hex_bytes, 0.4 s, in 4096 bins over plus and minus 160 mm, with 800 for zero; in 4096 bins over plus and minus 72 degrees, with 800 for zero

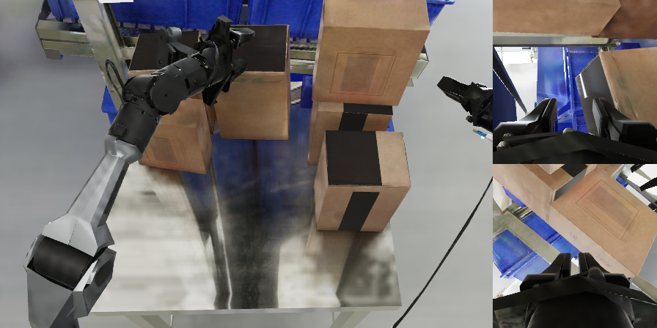R 315 583 472, -56 25 79, -61 -77 -19, 9. L -26 583 564, 58 38 72, -23 93 -29, 46. Camera 881, -3 87 50, 100 3 0

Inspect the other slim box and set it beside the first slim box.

6FF76989F7D27B17C4DE69727F18B781D82D7E468F
